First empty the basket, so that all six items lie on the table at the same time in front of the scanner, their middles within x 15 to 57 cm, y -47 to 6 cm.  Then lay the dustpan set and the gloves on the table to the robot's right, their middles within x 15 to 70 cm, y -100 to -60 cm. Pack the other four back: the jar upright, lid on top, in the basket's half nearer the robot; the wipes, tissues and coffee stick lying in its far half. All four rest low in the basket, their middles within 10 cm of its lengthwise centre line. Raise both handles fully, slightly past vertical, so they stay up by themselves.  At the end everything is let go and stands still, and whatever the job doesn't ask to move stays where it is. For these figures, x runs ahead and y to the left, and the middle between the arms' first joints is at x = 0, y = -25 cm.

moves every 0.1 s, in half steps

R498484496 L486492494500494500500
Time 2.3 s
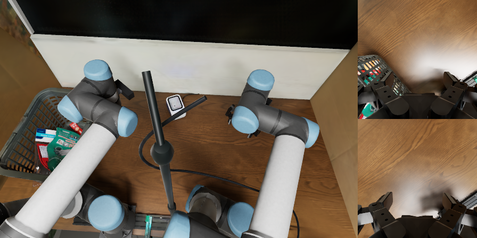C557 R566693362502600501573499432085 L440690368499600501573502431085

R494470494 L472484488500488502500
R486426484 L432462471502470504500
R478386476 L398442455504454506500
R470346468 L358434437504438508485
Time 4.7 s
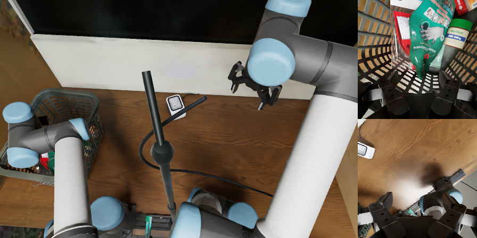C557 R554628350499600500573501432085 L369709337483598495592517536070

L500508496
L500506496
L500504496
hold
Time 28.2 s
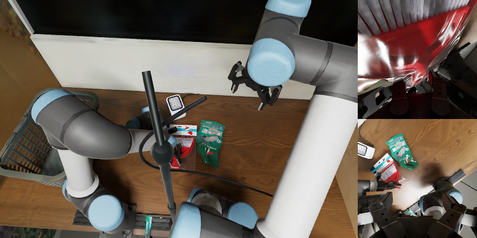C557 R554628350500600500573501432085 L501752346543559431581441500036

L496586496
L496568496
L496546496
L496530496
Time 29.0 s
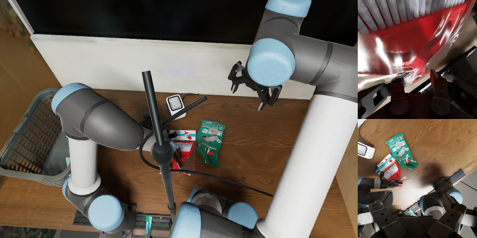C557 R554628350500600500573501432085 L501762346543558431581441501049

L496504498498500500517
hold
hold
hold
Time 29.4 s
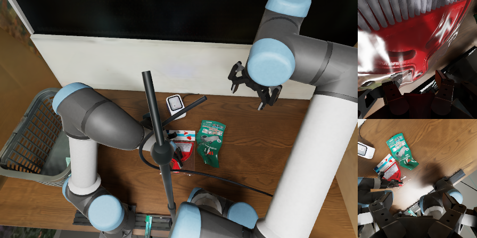C557 R554628350500600500573501432085 L501762346543557430580441501058

hold
hold
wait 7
L502478502
L502460502
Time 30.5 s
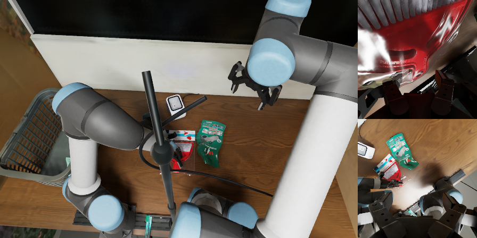C557 R554628350500600500573501432085 L501762346543557430581441502058

L502406502504498500500
L502360502506496500500
L500316500508496502500
L500286500510494502500
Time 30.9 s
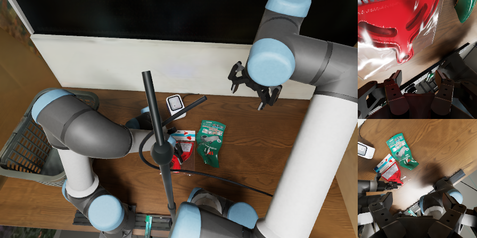C557 R554628350500600500573501432085 L501747346544559432581441501058

L494268500512494504517
L490258500512492504517
L464264504514492504517
L440274506514492504516
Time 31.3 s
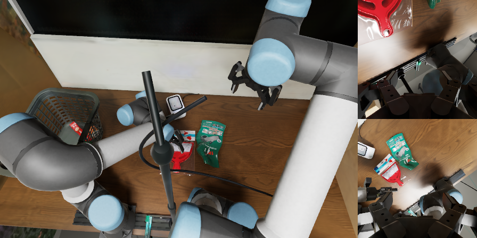C557 R554628350500600500573501432085 L500720347545563436582442501074

L400302515516490506500
L366326521518488510500
L328362529520486512500
L300390534522484512500
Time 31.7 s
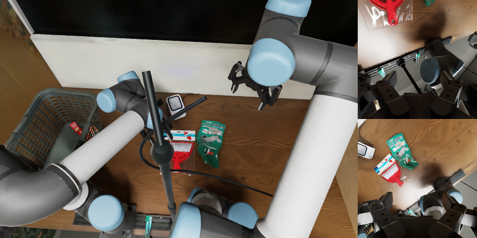C557 R554628350500600500573501432085 L485698350545568443584445501075

L280418538522484512500
L268436540522484512500
L262448540522486512500
L258454542522486514500
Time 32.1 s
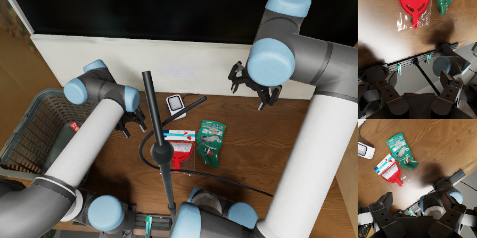C557 R554628350500600500573501432085 L458690355545576453586450502075

L258458542520486514500
L256460542520486514500
L256462542520486512500
L256462542520486512500
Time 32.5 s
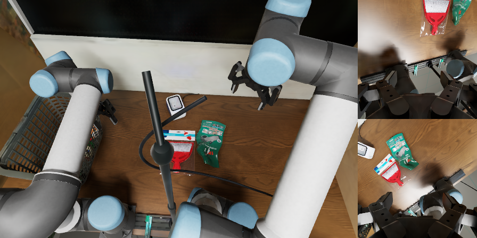C557 R554628350500600500573501432085 L429685360543582462589454503075

L254470542520486512500
L254478544522484514500
L270506540522484514500
L286532538522484514500
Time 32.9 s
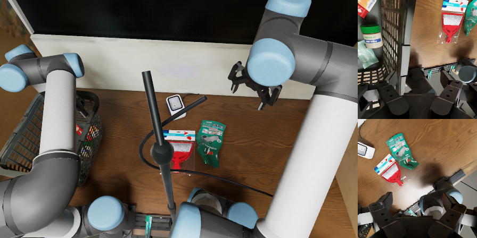C557 R554628350500600500573501432085 L401682366541587473591459505075

L318580531516488510500
L344622527512492508500
L388668521506496504500
L422702513
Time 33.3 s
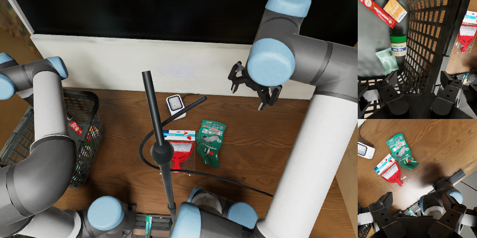C557 R554628350500600500573501432085 L381695370539590479592462506075

L454726506
L476738500
L488724498
L496706496
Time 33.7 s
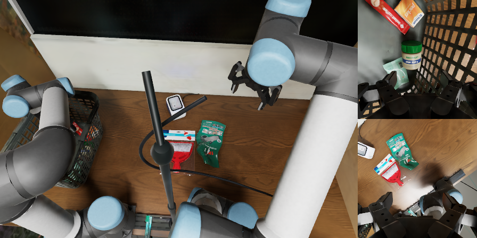C557 R554628350500600500573501432085 L377722371538590480592462506075

L500664496
L502626494
L502582494
L502550496
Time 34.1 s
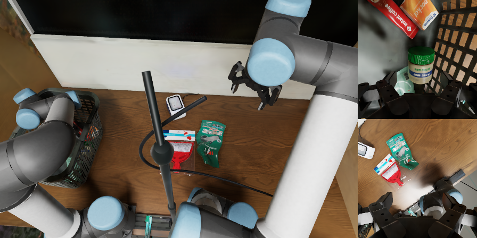C557 R554628350500600500573501432085 L377738370538590480592462506075

L500528496
L500516498
L500510498
L500506498
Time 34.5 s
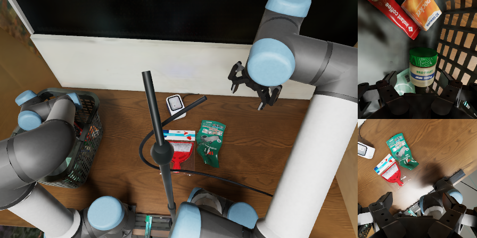C557 R554628350500600500573501432085 L377740370538590480592462506075

L500504498
hold
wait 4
L506510494504498496500
L512520488508498492500
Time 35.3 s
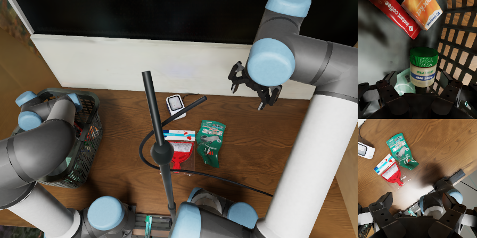C557 R554628350500600500573501432085 L377741370539590480592461506075

L524540480514496484500
L534554472520496478500
L538560474516496476500
L540560476510498476500
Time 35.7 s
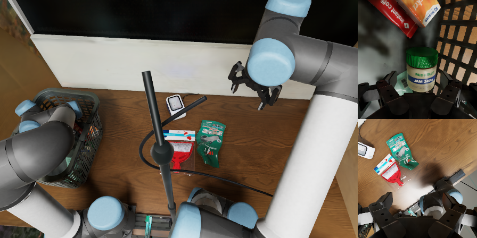C557 R554628350500600500573501432085 L380747367546588486589454505075

L540558482504498478500
L540554486500498478500
L536548490498500480500
L532540492498500482500
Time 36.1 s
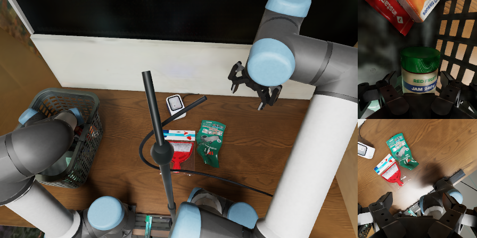C557 R554628350500600500573501432085 L385753365554583487584446505075

L522528496498500488500
L514518498498500492500
L508510500500500496460
L504504500500500498460
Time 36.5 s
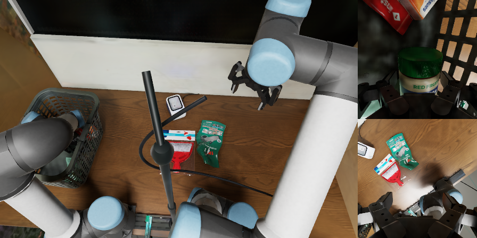C557 R554628350500600500573501432085 L387756364557581486582443505075

L504502500500500500460
hold
L502500500500500500460
L502500500500500500460
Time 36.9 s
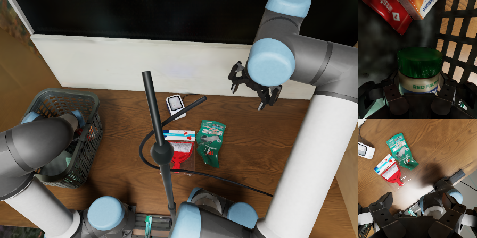C557 R554628350500600500573501432085 L387756364557581486582443505064

L502500500500500500460
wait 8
L490486502502500506490
L480472504502500510490
L470450508504500518490
L460430510506500522490
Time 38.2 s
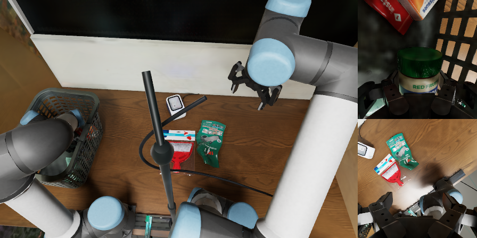C557 R554628350500600500573501432085 L385754365555583487584446505064

L464386510504500520490
L472350510504500514490
L482310508502500510490
L490280506
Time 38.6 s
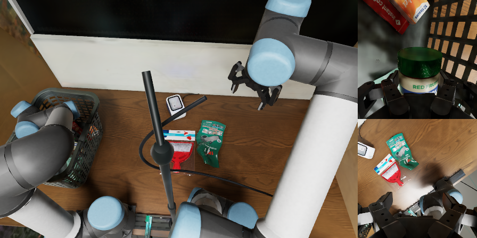C557 R554628350500600500573501432085 L382738366549586488587451504064

L496260504
L500248502
L518250506
L536254510
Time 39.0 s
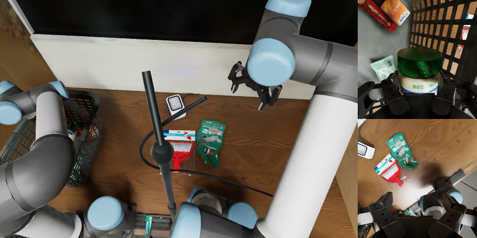C557 R554628350500600500573501432085 L382710366548587488587452504064

L564292515504516504490
L586326521508530508490
L626376531514566516490
L658416541520598524490
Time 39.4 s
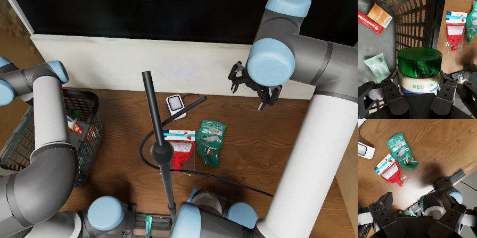C557 R554628350500600500573501432085 L391689369544588484589454492064

L688462551524618528490
L708496558526628530490
L720522562526630530490
L729540564526630530490
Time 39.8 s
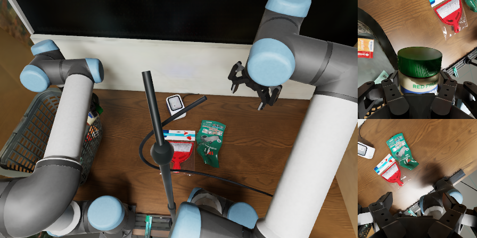C557 R554628350500600500573501432085 L415687376523594476577467445064

L729556564526632532490
L729568564528634532490
L712590558528634532490
L696608554528634532490
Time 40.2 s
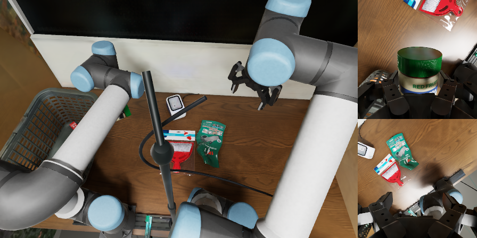C557 R554628350500600500573501432085 L441695384497598481539483409064

L666642547524612524490
L642672539520590516490
L602702527516568510490
L570722517514552504490
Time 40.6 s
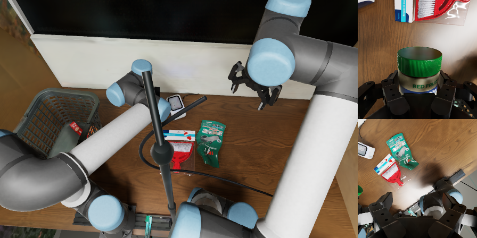C557 R554628350500600500573501432085 L459715389484599494500494400064

L540732510512542502490
L522736504510538500490
L510710500508532500490
L504684498508528500490
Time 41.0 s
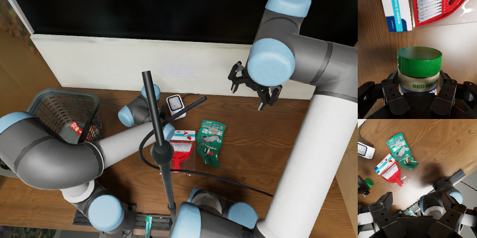C557 R554628350500600500573501432085 L463743390483599501484498401064

L502642498506520500490
L500610498504512500490
L500582498502508500490
L502564500
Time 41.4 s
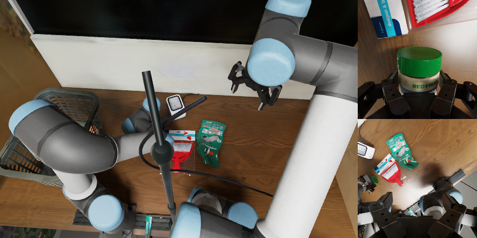C557 R554628350500600500573501432085 L462758390483599503478500402064

L502542500
L502526500
L502514500502500500521
L502506500502500500521
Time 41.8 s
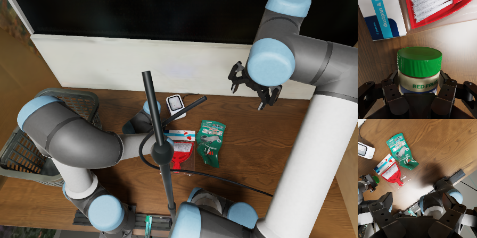C557 R554628350500600500573501432085 L462762390483599504477500403064

L502502500502500500521
L502500500500500500521
L502500500500500500516
hold
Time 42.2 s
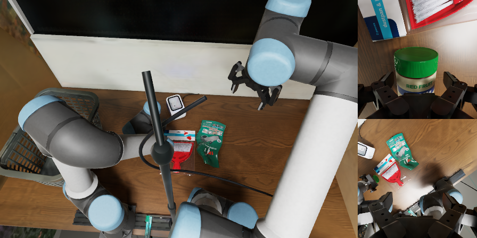C557 R554628350500600500573501432085 L463762390483599504477500403084

hold
hold
hold
hold
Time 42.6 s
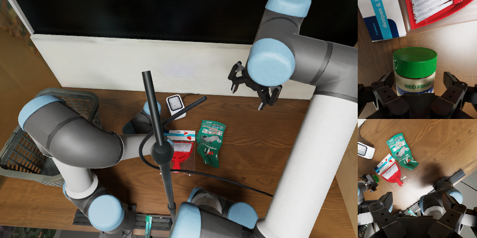C557 R554628350500600500573501432085 L463762390483599504477500403085

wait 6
L502480500
L506462500
L510410498500502500500
L514364498500506500500
L512320498500512498500
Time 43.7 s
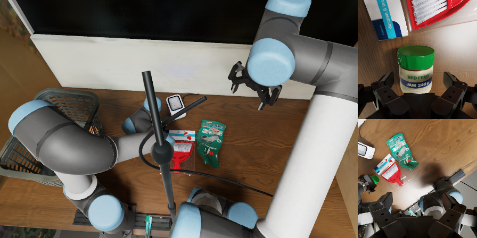C557 R554628350500600500573501432085 L464753390483599504477500403085

L510288498498518496500
L500268498498524494460
L490258498498526492460
L460270500498528492460
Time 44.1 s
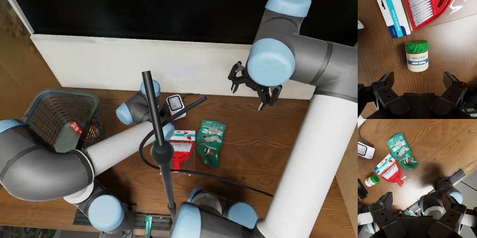C557 R554628350500600500573501432085 L464727390486599504468499405077

L434284503498530492490
L392314507494542490460
L356338509490556488469
L322370513488564486479
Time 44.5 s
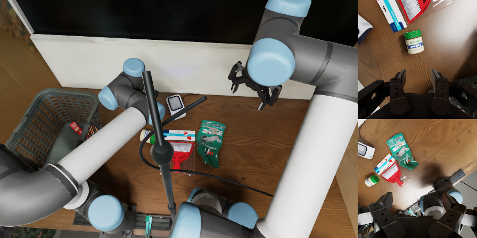C557 R554628350500600500573501432085 L453704391490599504453499412037

L296394516486570486480
L278416518486570486493
L268430518486568486500
L262448518486568486500
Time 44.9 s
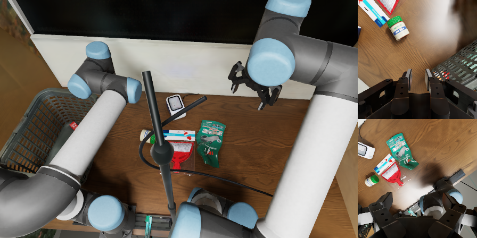C557 R554628350500600500573501432085 L428693394497600499430497429024

L258460518486570484500
L272490516486572484500
L286516516484574484500
L316564513488558488500
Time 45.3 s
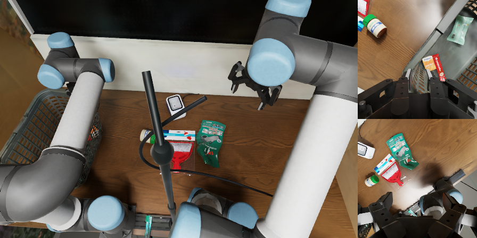C557 R554628350500600500573501432085 L401690396502600493412498453024

L342606511492540492500
L384656507496522494500
L418692505498510498500
L450720500
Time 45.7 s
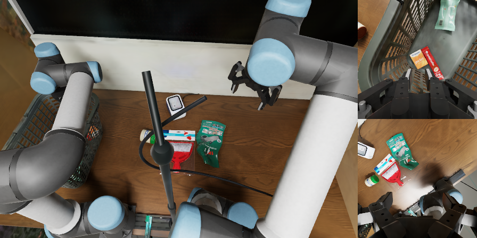C557 R554628350500600500573501432085 L386706398503599491407500465024

L472734498
L486720496
L492704494
L496660492
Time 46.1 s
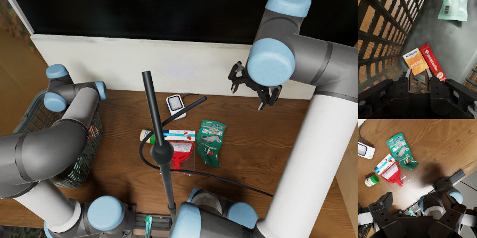C557 R554628350500600500573501432085 L383732399503599491406500465024

L496624492
L498582492
L498550494
L498528494
